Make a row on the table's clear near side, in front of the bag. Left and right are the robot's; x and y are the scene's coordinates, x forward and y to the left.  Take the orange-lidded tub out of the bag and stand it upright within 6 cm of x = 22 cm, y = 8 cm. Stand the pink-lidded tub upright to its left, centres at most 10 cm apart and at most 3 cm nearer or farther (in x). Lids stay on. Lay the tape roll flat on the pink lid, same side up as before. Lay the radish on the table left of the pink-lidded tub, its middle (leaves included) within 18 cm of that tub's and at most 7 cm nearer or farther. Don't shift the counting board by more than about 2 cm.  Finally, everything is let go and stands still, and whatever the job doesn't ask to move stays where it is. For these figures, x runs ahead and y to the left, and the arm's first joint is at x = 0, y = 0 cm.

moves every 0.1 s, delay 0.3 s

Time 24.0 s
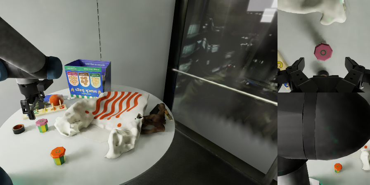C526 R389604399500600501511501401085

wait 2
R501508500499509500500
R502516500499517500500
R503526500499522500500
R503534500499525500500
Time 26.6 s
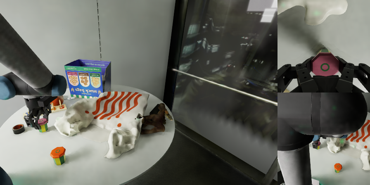C526 R390621399500600500487500401043

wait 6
R501490499
R501481498
R509471485
R516464473
R527468454
R536474438
R542485426
R545493419
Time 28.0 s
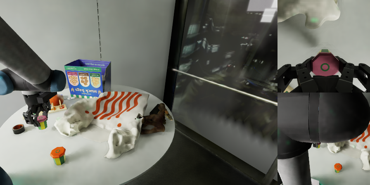C526 R392614395500600500487500401043

R544503420
R542510423
R533519439
R524526454
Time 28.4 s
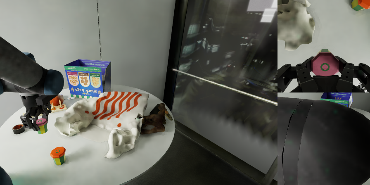C526 R403609378500600500487500401043

R514522471
R508517483
R504510490
R502506494
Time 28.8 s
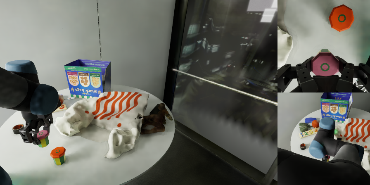C526 R411614365500600500487500401043

R501503496
R500502498
R500501498
hold
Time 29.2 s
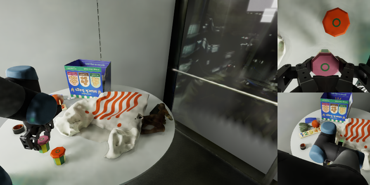C526 R412616363500600500487500401043

hold
hold
hold
hold
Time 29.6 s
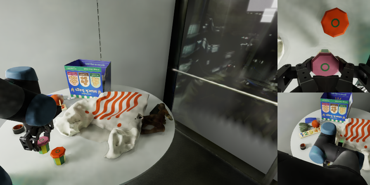C526 R412616362500600500487500401043

R500505501
R500510501501500500490
R500514501
R500517500
R500516500
R499513500
R499509500500500500532
R499506500500500500532
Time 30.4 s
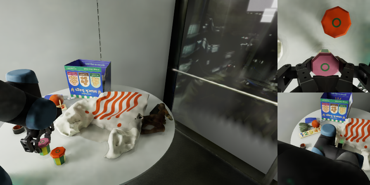C526 R412619363500600501487501401043

R499504499500500500532
R499502499500500500532
R499502499500500500525
R500501499500500500510
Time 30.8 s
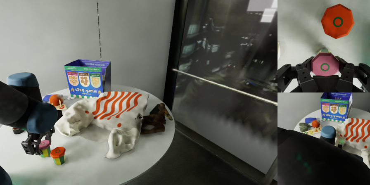C526 R412621363500600501487501401050

hold
hold
hold
hold
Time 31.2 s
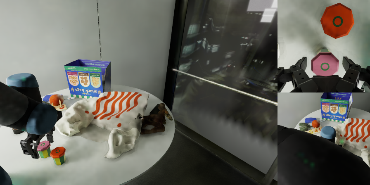C526 R412622362500600501487501401075

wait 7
R498489501
R496479501
R479471505499500500510
R462465510499500500510
R440471516499500500510
R424478521500500500510
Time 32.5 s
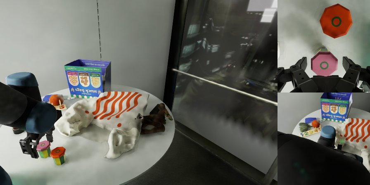C526 R411619362500600501487501401075

R415486531
R411492540
R414496552
R418499562
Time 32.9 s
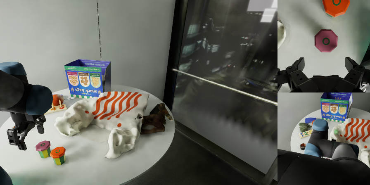C526 R397612366500600500486500401085

R427500568
R435501571
R447501564
R457501555
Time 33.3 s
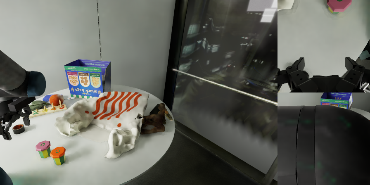C526 R377611378500600500486500401085

R470502538
R481501524
R489501513
R494501507
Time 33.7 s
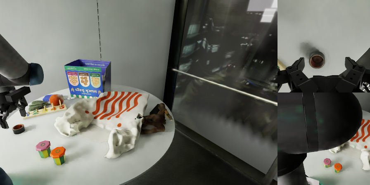C526 R365611393500600501486501401085

R496501504
R497501502
R498501501
hold
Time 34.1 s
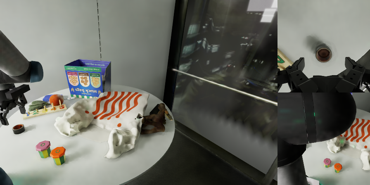C526 R363611396500600501486501401085

hold
hold
hold
R500509500
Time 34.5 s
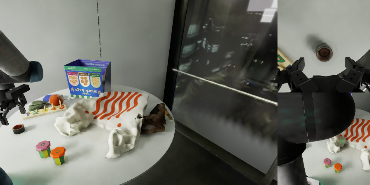C526 R362612396500600501487501401085

R500519500
R500529500
R500536500
R500538499
R500538499
R500528498
R500519498
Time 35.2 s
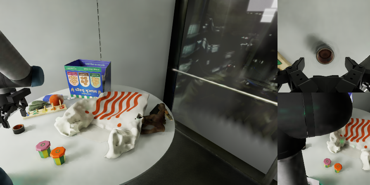C526 R362618397500600501487501401085

R500511498499500500460
R501506498499500500460
R501504498499500500460
R501502498
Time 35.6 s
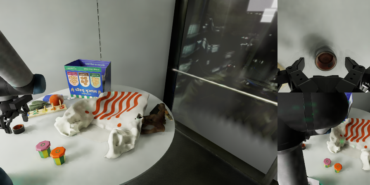C526 R362625397500600501487501401085

R501501499500500500460
R501500500500500500460
R501499500500500500460
R500499501500500500460
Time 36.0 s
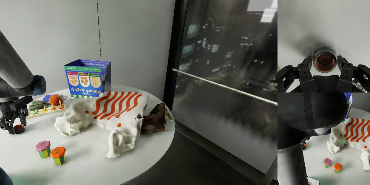C526 R362626396500600500487500401044

R501497500500500500460
R501497500500500500460
R501497500500500500460
R500498500
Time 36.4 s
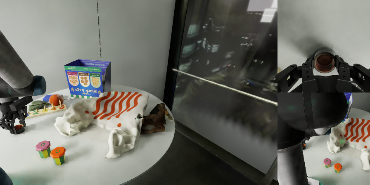C526 R362626396500600500487500401042

R500498500
R500498500
R500498501
hold
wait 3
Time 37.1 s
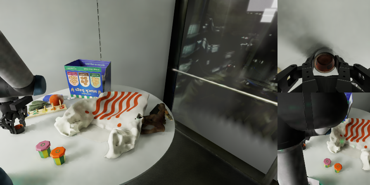C526 R362625396500600500487500401042

R500488501
R500476501
R507457495501497500490
R514441490501493500490
R534440477501484500490
R551444465501476500490
R568461453501469500490
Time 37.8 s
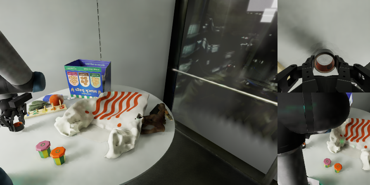C526 R363618396500600500488500401042

R578476445500465500490
R584488440500462500490
R587496437500461500490
R585500438500461500490
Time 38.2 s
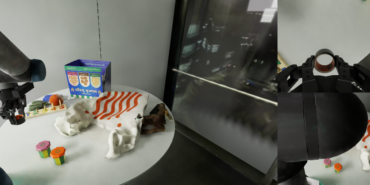C526 R376605388500600501508501400042

R582502439500462500490
R569503447500467500490
R558503455499472500490
R539503468499481500490
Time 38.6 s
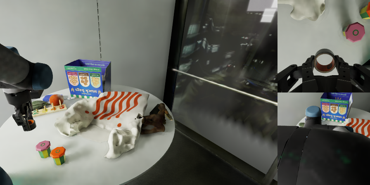C526 R397604374500600501540501408042

R524503480499488500490
R513502488499494500490
R506502494500497500490
R502502496
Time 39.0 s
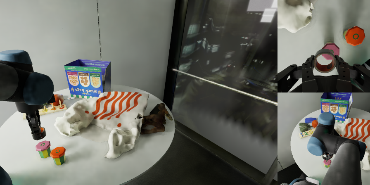C526 R411604364499600501559501419042

R501502498
R500502498
hold
hold
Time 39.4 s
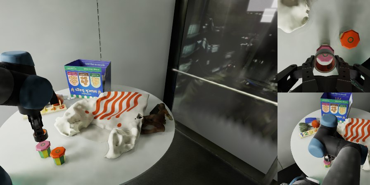C526 R412604363499600501561501420042

hold
hold
hold
R499505501
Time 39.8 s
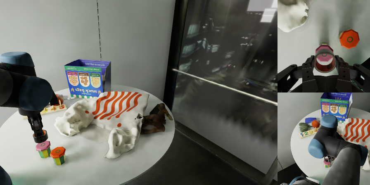C526 R412605363499600501560501420042

R499511501
R499517500
R499521500499500500490
R499519500
R499515499
R499510499499500500533
R500506499499500500533
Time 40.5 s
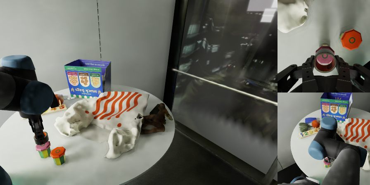C526 R412609363499600501560501420042

R500504499499500500533
R500502499499499500533
R500502500500499500527
R500501500500499500511
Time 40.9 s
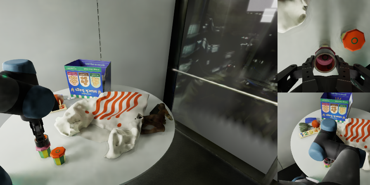C526 R412611363499600501560501420048

hold
hold
hold
hold
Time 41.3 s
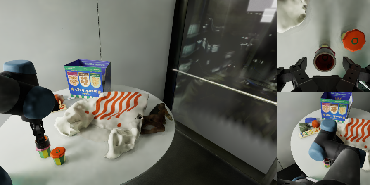C526 R412611363499600500561501421075

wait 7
R499489502
R498479504
R493471522500496500510
R487466539500492500510
R480471561500486500510
R474478577500483500510
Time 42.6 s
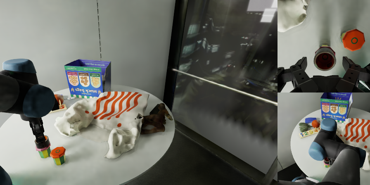C526 R411608363499600500561500421075

R470487588500480500500
R468493595500479500500
R467497599500478500500
R466499600500478500500
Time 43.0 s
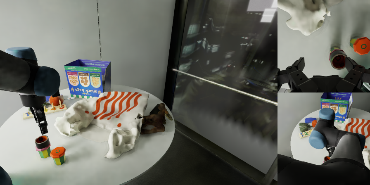C526 R407602378499600500570500428085

R466500601500478500500
R466501601501478500500
R466501601500477500500
R466501600500477500500
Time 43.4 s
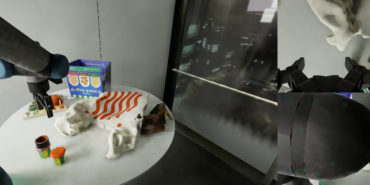C526 R398601401499600500582500442085

R466501600500477500500
R466501600500478500500
R467501596500479500500
R468502592500480500500
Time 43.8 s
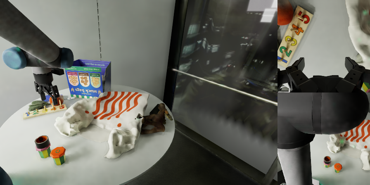C526 R390601425499600500591500458085

R473503578500482500500
R477504565500485500500
R484504545500490500500
R490503528500493500500
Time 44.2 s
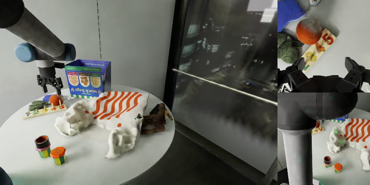C526 R382601448499600500597501475085

R495502516500496500500
R497501508
R499501504
R499501502
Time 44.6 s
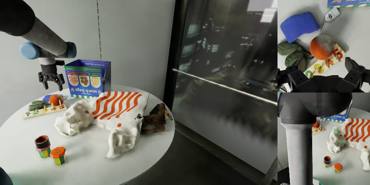C526 R378601458499600500599501483085

hold
hold
hold
hold
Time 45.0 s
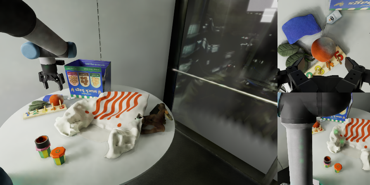C526 R378602459499600500599501484085

hold
R499508502
R499517503
R498525503
R499530503
R499533501
R500535500
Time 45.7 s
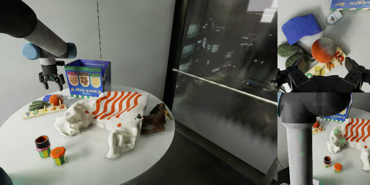C526 R378605460499600500599501484085

R500536499
R500536499
R500535499
R500535499
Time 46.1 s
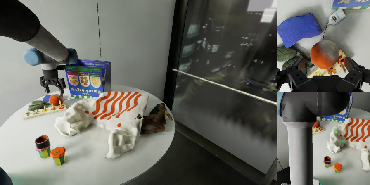C526 R377611460499600500599501484085

R500526499
R500519498
R500511498500500499460
R500507498500500499460
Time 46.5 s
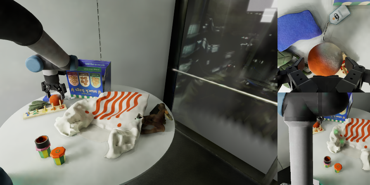C526 R377619460499600500599501484085

R500504498500500499460
R500503498
R500502499500500500460
R500502499500500500460
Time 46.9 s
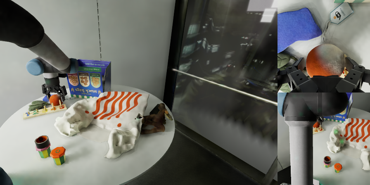C526 R377622460500600500599500484070

R500502498500500500460
R501502498499500500460
R501502498
R501502498
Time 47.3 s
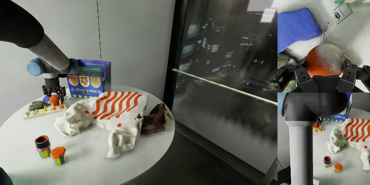C526 R377622460500600501599500484066

R501502498
R501502498
R501502498
R501502498
R501502498
R501502498
R501502498
R501502498
R501502498
R501502498
R501502498
R501502498
R501502498
R501502498
R501502498
R501491498
R501480498
R501459497
R500439497
R500430481501498501490
R500426463501495501490
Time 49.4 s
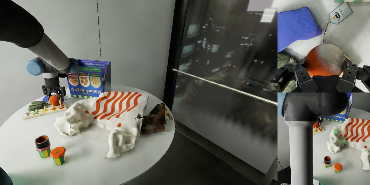C526 R377620459500600499599500484066

R500442440501492501490
R499459421501489501490
R501475408501488501490
R503485401501487501490
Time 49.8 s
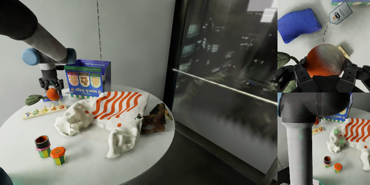C526 R377605454500600499599500487066

R508491398501486500490
R512494397500486500490
R518495398500486500490
R523496398500486500490
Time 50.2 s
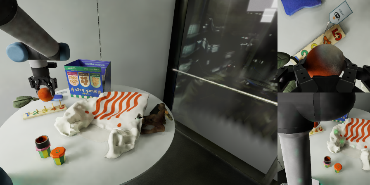C526 R378600432499600499600501497066

R527503401501487500490
R530509403501487500490
R525529421501489500490
R520546439501491500490
